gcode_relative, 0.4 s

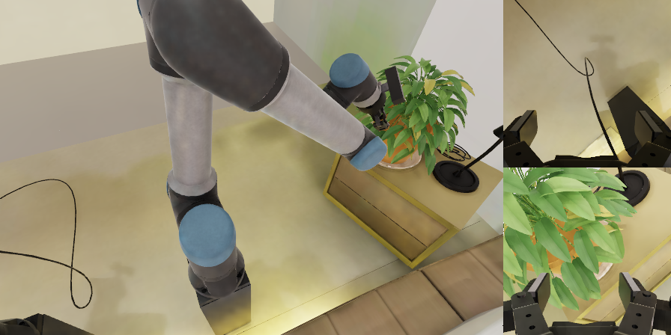R 156 -852 680, 7 -73 -68, -85 31 -42, 60. L 332 250 751, 1 -2 -100, -66 -75 1, 85. Camera -279 -233 1152, 62 -26 -74, -39 -92 0

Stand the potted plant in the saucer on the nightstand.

T1 G91 G1 X0.0 Y0.0 Z0.0 A0.0 B0.0 C0.0 S60.0
